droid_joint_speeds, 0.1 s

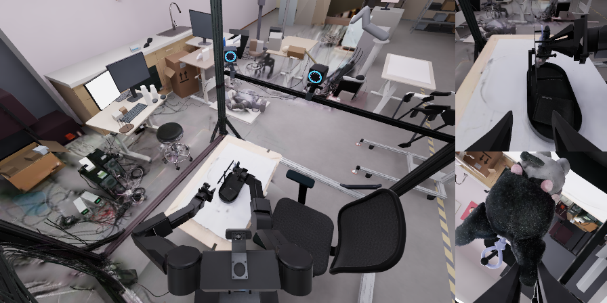R joints -47 -10 -11 -41 -113 -39 22, 683 -1 166, 70 66 -27, -66 47 -59, 14. L joints 42 -47 -70 104 60 24 -11, 506 155 210, 82 -46 -34, -49 -87 0, 40. Camera -102 25 1276, 66 2 -75, 0 -100 -2

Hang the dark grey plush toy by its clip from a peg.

[-0.04, 0.00, 0.01, 0.14, 0.01, 0.13, 0.02, 1.00, 0.00, 0.00, 0.00, 0.00, 0.00, 0.00, 0.00, 0.61]
